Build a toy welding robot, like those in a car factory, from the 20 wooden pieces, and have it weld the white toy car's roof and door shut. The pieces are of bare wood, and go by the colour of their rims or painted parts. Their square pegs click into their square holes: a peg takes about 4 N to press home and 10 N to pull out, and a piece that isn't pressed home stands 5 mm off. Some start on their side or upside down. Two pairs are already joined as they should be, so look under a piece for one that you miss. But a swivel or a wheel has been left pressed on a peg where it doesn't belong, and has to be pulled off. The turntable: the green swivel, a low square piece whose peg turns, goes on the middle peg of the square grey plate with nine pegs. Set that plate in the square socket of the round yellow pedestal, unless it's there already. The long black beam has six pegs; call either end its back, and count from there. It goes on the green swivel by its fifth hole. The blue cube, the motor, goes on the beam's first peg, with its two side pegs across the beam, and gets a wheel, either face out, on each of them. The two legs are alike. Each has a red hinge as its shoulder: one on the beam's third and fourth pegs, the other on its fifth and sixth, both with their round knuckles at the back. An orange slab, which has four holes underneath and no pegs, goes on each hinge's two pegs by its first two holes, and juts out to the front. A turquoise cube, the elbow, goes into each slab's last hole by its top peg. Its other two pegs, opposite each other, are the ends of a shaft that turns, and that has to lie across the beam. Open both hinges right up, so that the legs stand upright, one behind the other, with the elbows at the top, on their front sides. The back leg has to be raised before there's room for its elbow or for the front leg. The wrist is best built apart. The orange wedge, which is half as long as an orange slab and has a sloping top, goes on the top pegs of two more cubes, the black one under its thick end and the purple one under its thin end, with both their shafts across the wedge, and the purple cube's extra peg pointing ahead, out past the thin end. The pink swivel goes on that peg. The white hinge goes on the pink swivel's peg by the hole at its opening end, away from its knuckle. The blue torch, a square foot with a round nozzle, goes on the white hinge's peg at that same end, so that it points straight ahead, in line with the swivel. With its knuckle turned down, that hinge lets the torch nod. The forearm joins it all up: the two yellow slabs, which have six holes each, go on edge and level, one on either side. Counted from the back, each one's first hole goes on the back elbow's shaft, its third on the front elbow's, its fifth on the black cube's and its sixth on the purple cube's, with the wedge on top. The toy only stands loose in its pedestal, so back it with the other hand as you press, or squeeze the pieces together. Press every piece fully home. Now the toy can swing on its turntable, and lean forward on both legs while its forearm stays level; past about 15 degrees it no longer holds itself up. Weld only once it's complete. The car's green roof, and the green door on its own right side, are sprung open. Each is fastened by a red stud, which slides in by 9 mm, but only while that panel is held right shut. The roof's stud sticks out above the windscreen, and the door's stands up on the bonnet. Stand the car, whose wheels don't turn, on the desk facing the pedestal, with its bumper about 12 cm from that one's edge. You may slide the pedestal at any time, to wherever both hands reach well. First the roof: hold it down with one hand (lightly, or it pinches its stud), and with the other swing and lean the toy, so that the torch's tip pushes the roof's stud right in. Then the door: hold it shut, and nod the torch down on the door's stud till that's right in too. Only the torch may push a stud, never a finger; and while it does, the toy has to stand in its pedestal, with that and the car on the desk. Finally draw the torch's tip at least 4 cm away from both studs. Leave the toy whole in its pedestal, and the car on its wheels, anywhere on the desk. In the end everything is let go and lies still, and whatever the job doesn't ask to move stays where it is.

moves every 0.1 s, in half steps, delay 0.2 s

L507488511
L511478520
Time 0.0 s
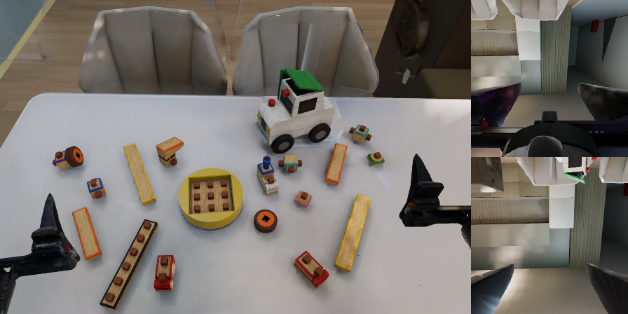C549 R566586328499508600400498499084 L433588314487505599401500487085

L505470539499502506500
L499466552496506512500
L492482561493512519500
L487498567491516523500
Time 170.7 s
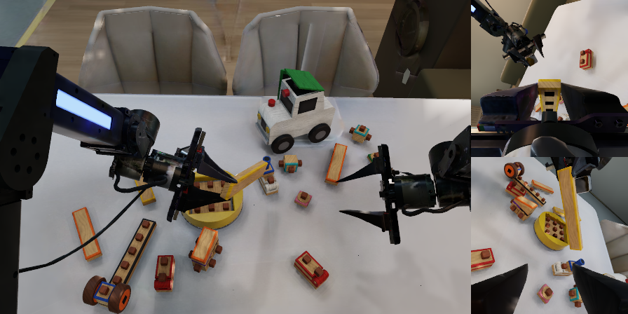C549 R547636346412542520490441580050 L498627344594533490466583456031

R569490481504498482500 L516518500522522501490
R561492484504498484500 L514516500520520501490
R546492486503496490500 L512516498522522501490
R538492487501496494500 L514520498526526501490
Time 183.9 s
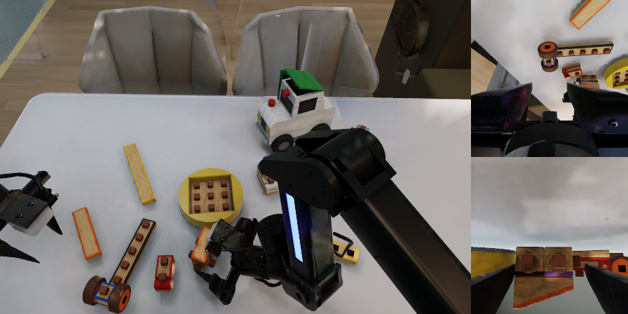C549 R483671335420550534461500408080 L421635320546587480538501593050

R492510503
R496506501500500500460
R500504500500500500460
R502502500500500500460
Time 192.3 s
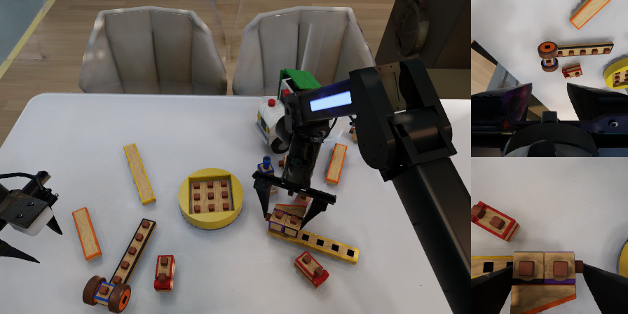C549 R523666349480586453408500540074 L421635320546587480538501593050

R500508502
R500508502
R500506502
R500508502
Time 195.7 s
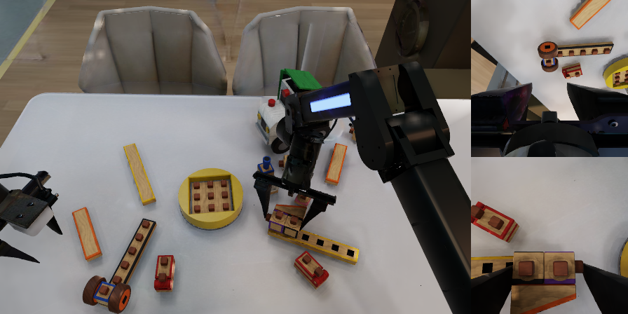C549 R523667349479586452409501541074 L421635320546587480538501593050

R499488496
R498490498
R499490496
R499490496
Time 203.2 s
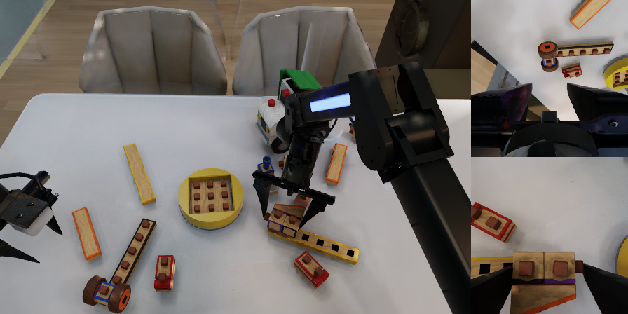C549 R523666349478586454409499542074 L421635320546587480538501593050

R509538521515494494490
R509538521515494494490
R509538521515492494490
R509538521515492494490
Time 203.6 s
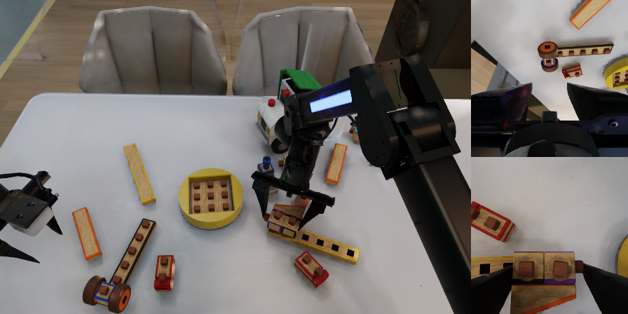C549 R523666349480588457409500542074 L421635320546587480538501593050

R509538521517494494490
R509538521517494494490
R509538521515494494490
R509538521515492494490
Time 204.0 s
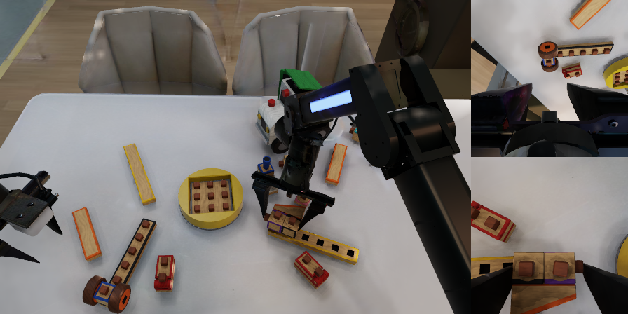C549 R523667349480588457409500542074 L421635320546587480538501593050

R509538521515492494490
R509538521515492494490
R509538521517494494490
R509538521517494494490
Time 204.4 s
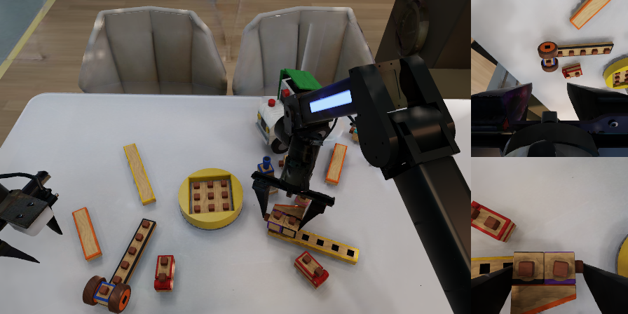C549 R523667349480588456409500542074 L421635320546587480538501593050

R509538521515494494490
R500500500500500500490
hold
hold
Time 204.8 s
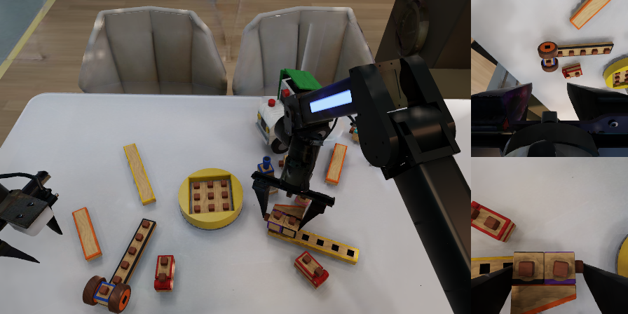C549 R523667349480588457409500542074 L421635320546587480538501593050

hold
R500504500
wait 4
R504512503502496500490
R505520507
R509528511504494499490
R510534513508492497490
R512542518511490495490
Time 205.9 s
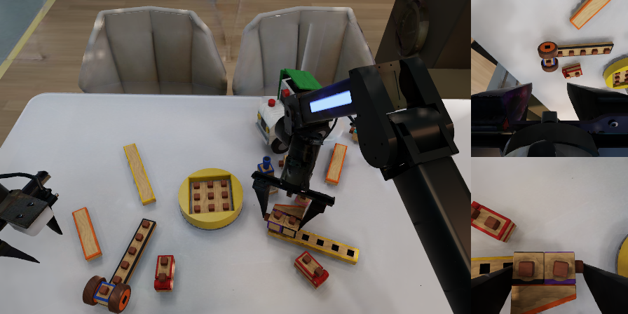C549 R523667349479587456409500542074 L421635320546587480538501593050

R515550522513488496490
R515550522511490495490
R513548522508492497490
R511548520510492497490
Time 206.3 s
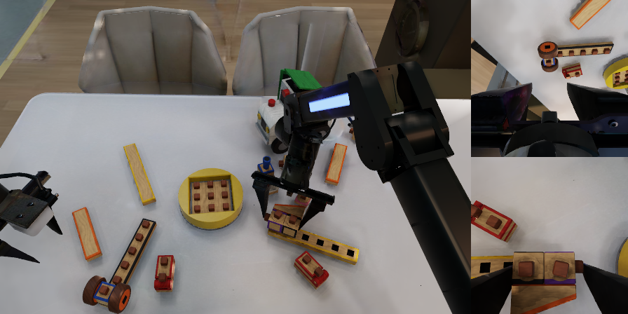C549 R523667350479586453408500540074 L421635320546587480538501593050

R511548520515492496490
R511548520523492493490
R511548520532492490490
R511548522528494490490
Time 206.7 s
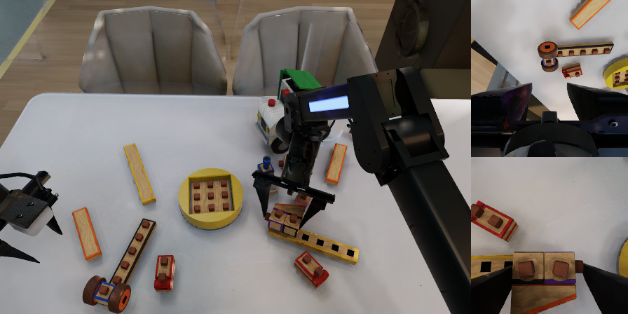C549 R523667350479585451408500540074 L421635320546587480538501593050

R511548522522494489490
R513548522513494494490
R513548522511492495490
R513548522511492495490
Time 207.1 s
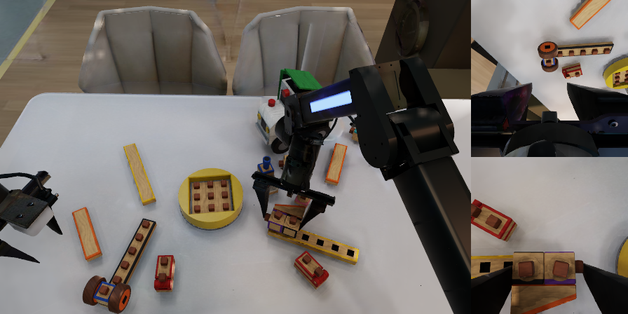C549 R523667349480587456408499540074 L421635320546587480538501593050

R513548522515492496490
R507526509508496497490
R501506496504500499490
R501496496
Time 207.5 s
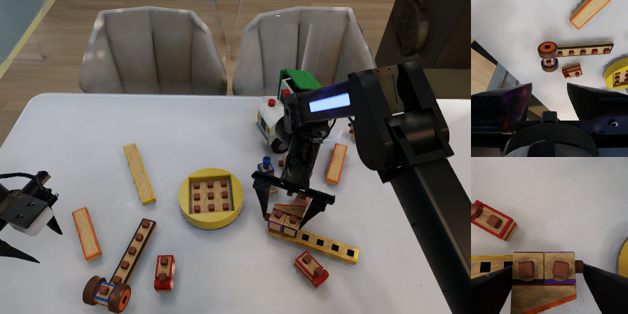C549 R523667350479586453408500540074 L421635320546587480538501593050

R503486496
R500488500
R500490500
R500488500
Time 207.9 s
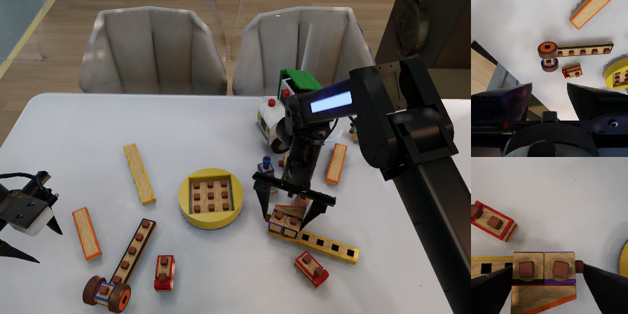C549 R523667349479587455408499540074 L421635320546587480538501593050

R500490500
R500490500
R500490500
R500490500
R500490500
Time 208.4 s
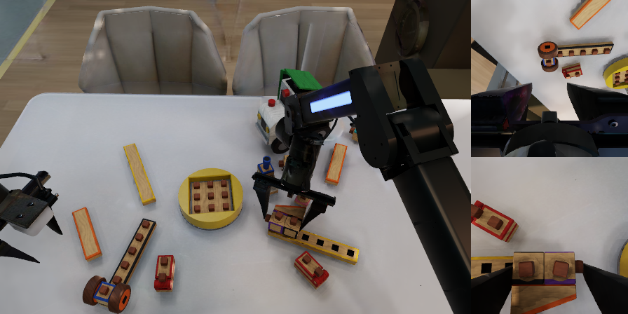C549 R523667349480587455408500540074 L421635320546587480538501593050

R496490501
R494492503
R492494501
R494494501
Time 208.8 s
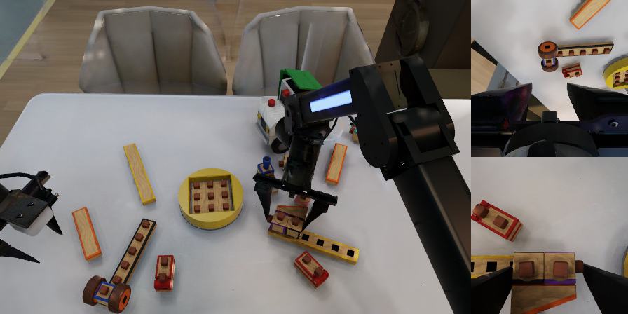C549 R524666348483587455408502539074 L421635320546587480538501593050

R494496501
hold
hold
hold
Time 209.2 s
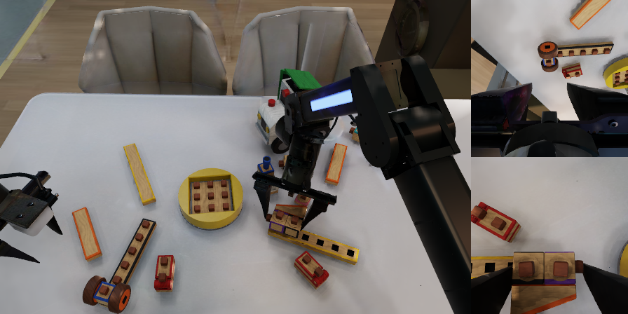C549 R523666349481587455408500539074 L421635320546587480538501593050

hold
R500498500
R500494500
R500494498
R499494494
R499498494
hold
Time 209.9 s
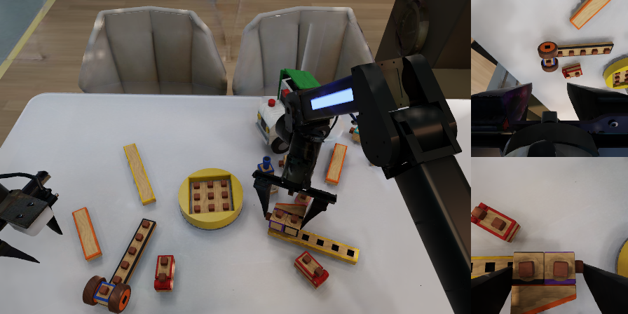C549 R523665349480587455408500540074 L421635320546587480538501593050

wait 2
R498504502
R499506506502500498490
R501510508
R501516508
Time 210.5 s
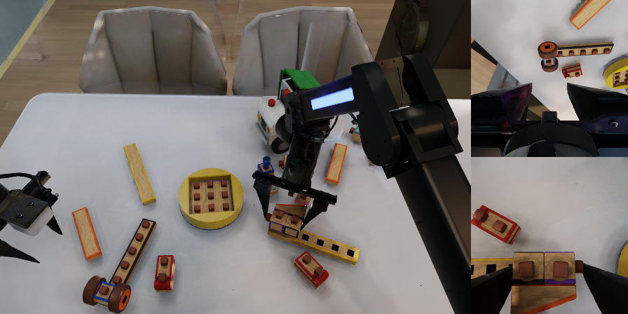C549 R523664348480587455408500540074 L421635320546587480538501593050

R504520501
R504522497
R504516499
R504512497
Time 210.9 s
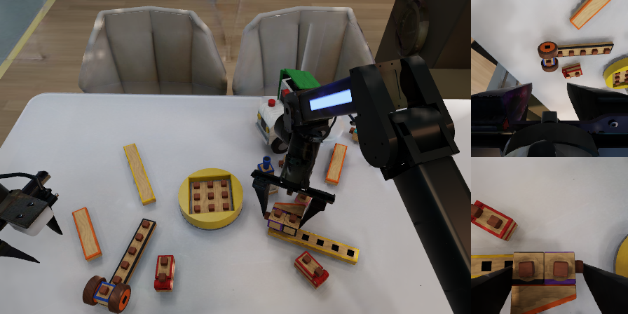C549 R523666350480587456408499540074 L421635320546587480538501593050

R504508499
R504508501
R504508499
R504506499
R502506498
R502506498
R504506499
R502506498
R502506500
R502504500
R504504501
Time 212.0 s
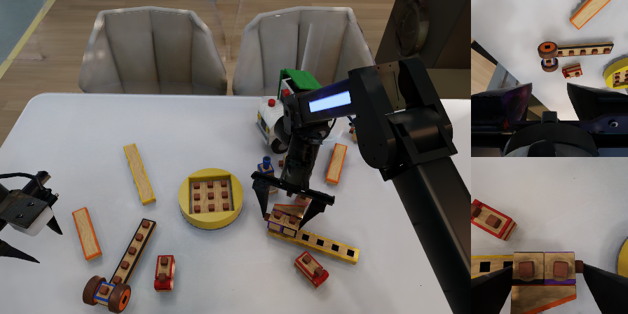C549 R523667350480587456408500540074 L421635320546587480538501593050

R504504501
R504504501
R504504501
R504504501
R506510503502500498490
R505518505504500497490
R507522509506498497490
R507528511509498495490
R509528511511498495490
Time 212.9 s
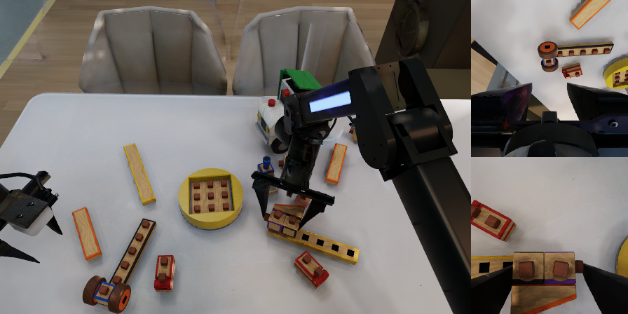C549 R523667350479587455409499541074 L421635320546587480538501593050

R508534515513496496490
R510540517513496494490
R510542519513496494490
R510540519511496495490
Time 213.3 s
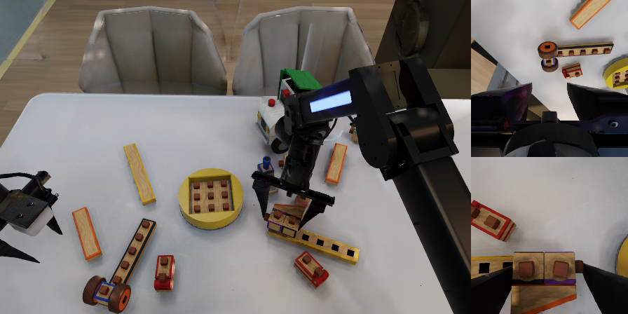C549 R523667349479587456409499541074 L421635320546587480538501593050

R510540519506494497490
R512540518508494497490
R514542518511494493490
R514540518521494491490
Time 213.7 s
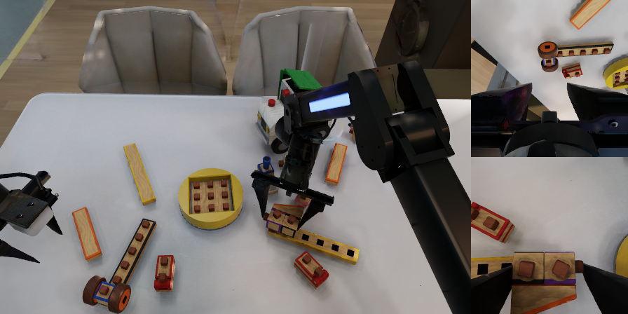C549 R522666350478586453409499542074 L421635320546587480538501593050

R514540518528494488490
R512542518526494487490
R511540520520494489490
R511540520515494492490
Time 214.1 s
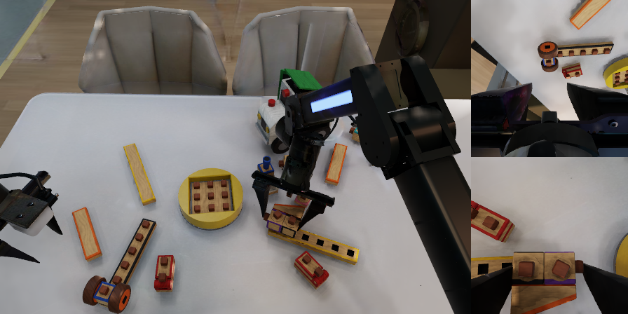C549 R522667350478587457409498542074 L421635320546587480538501593050

R511540520515494492490
R511540520515492492490
R511540520515492492490
R513540520515492492490
R513540520515492494490
R511540520515492494490
R511540520515492494490
R511540520515492494490
R513540520515492494490
R511540520515492494490
R511540520515492494490
R511540520515492494490
R500500500500500500490
hold
R500504498
R500504498
R500504498
R500504498
R500504500
R500504498
R500504498
R504512503502498500490
R505518505502496498490
R509526509504494499490
R511532512506492497490
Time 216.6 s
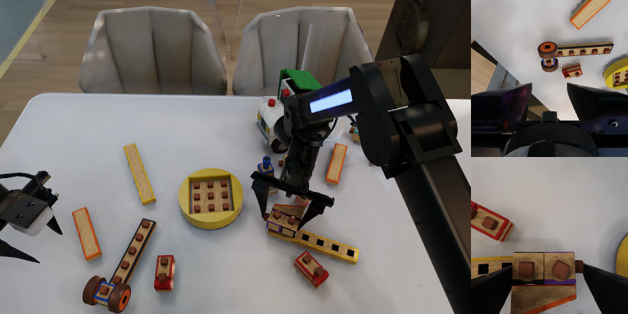C549 R522667349479588458409499542074 L421635320546587480538501593050

R514538514509492495490
R516546518511490495490
R519552523513490494490
R521558525517488492490
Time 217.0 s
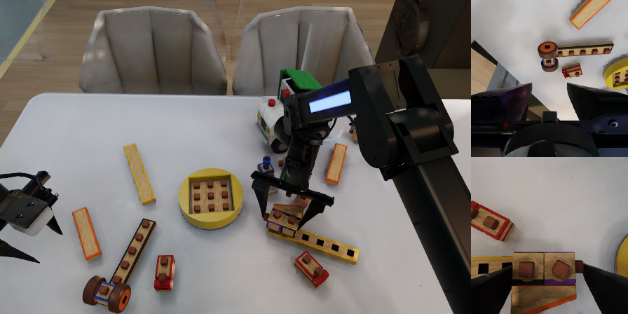C549 R522667350479587456409499542074 L421635320546587480538501593050

R521558525515490494490
R519558525511490495490
R519556527513492494490
R519556525517492492490
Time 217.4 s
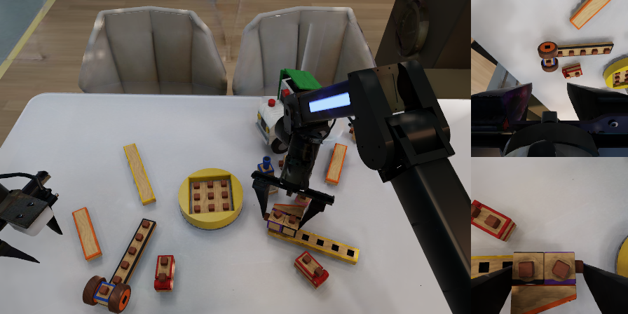C549 R523667350479586453409499540074 L421635320546587480538501593050

R519556525526492489490
R519556525534492486490
R519556525530492486490
R519556527524490485490
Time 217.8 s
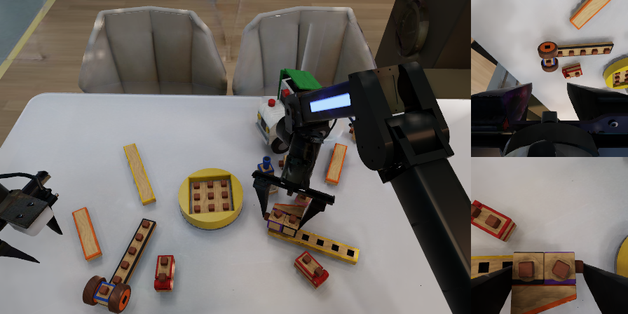C549 R523667350478586454409498541074 L421635320546587480538501593050

R519554527517492490490
R519554527513492492490
R519554527513492492490
R519554527517492492490
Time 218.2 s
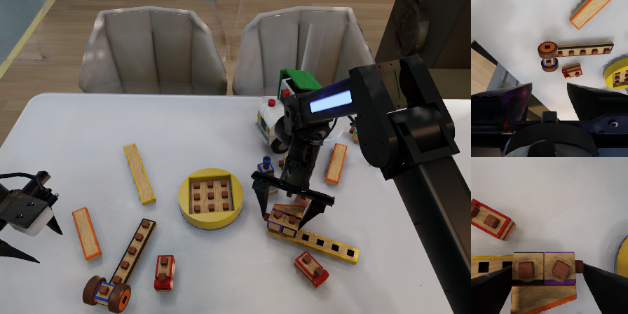C549 R523667350479587456409499540074 L421635320546587480538501593050

R511528512511496495490
R503504496503500496490
R503496494
R505488495
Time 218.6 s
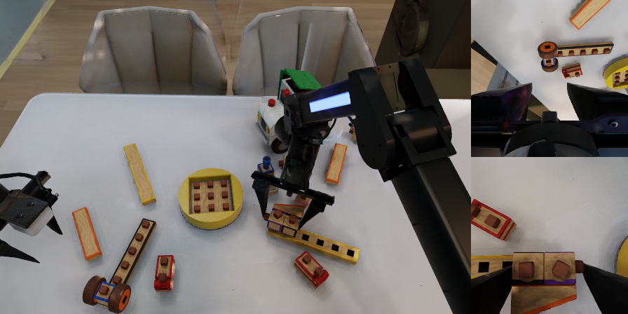C549 R523667350479587455408499540074 L421635320546587480538501593050

R504490499
R504490503
R504490503
R504492503
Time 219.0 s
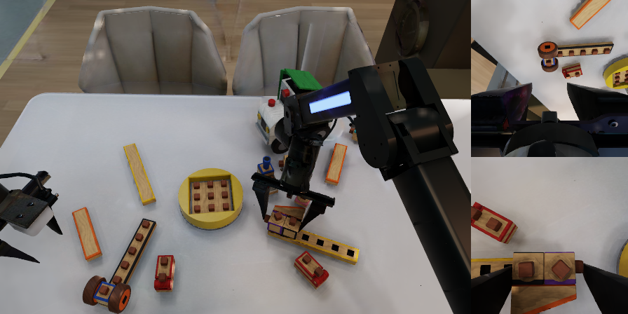C549 R523667349480587455408499540074 L421635320546587480538501593050

R504492503
R504490503
R502492502
R498492502
R498492500
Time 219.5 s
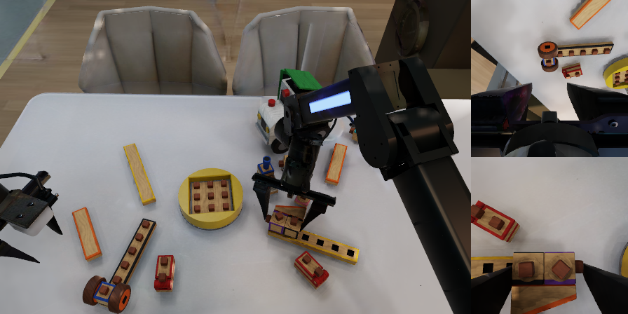C549 R523667349482587455408501539074 L421635320546587480538501593050

R496492499
R492492499
R492494501499502506490
R494496499
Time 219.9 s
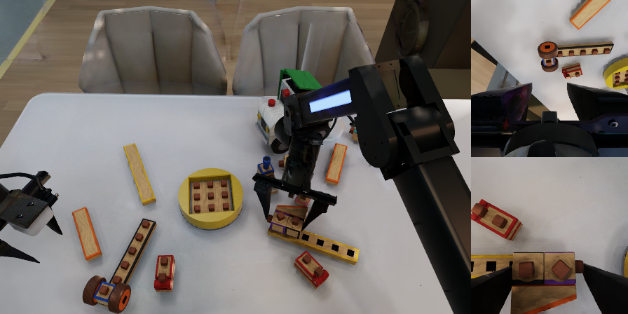C549 R524666349483588455408502539074 L421635320546587480538501593050

R494496499
R496498499
hold
hold
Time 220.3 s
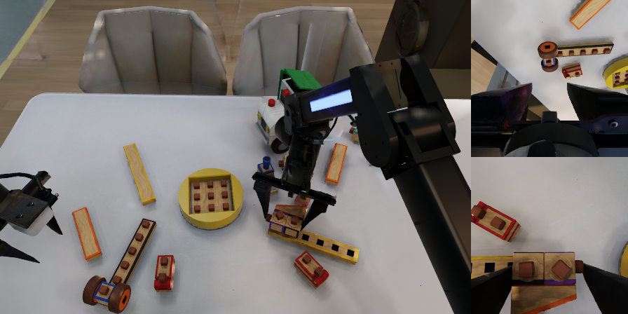C549 R523666349481588455408501540074 L421635320546587480538501593050

hold
R500498500
R500494502
R500494500
R499496494
R499498494
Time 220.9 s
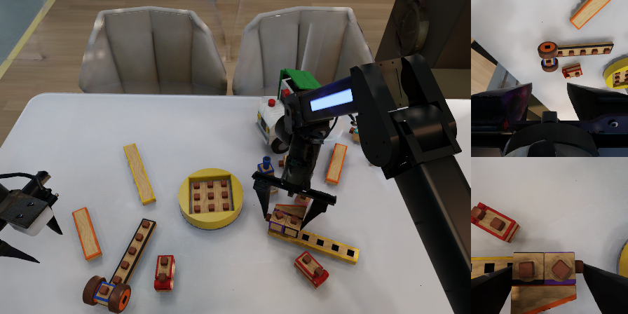C549 R523665349481587455408500540074 L421635320546587480538501593050

hold
hold
hold
R497500504502500498490
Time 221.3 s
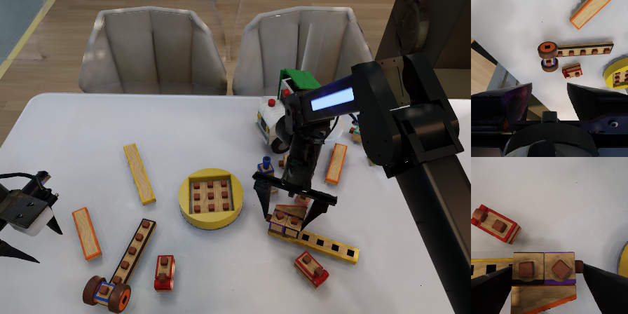C549 R523665348481587455408500540074 L421635320546587480538501593050

R499500508
R501500506
R503502504
R504508503
R505512505
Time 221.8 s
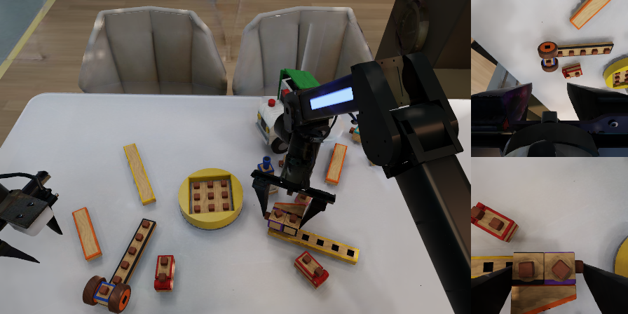C549 R523664349481588456408499540074 L421635320546587480538501593050

R506518501
R507520495
R506516497
R506512499
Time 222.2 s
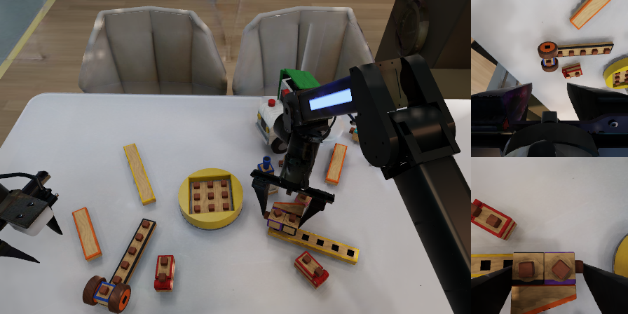C549 R523666350480588457408499540074 L421635320546587480538501593050

R504508499
R506508499
R506508499
R506508499
R504506499
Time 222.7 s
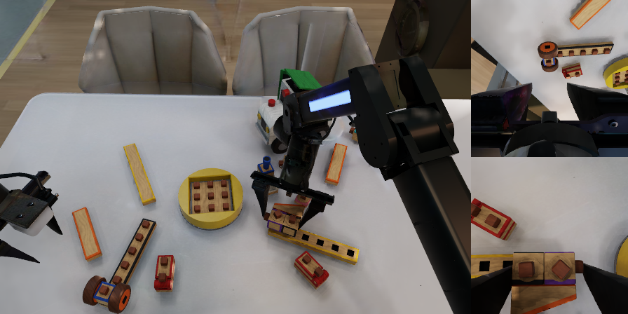C549 R523666350481588456408499540074 L421635320546587480538501593050

R504504501
R504504501
R502504500
R502504500
R502504500
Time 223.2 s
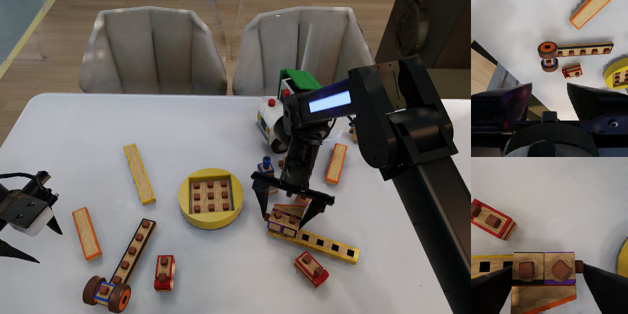C549 R523667350480588456408500540074 L421635320546587480538501593050

R502504500
R502504500
R502504500
R502504500
R502504500
R504510503504500499490
R505516507506498497490
R507522509509498495490
R508526513511498495490
R508528513511498495490
R508532517513498494490
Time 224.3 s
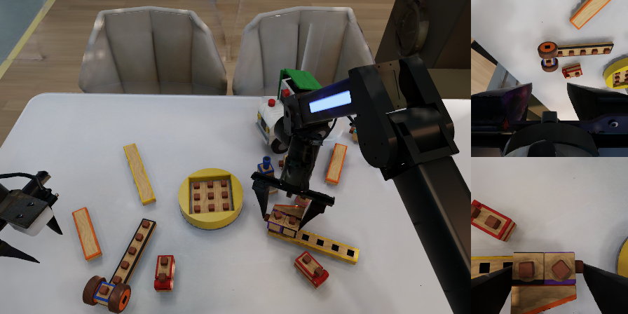C549 R523667349480588456409499540074 L421635320546587480538501593050

R510538519513496494490
R509540521515496494490
R510540519511496495490
R510540519506496497490
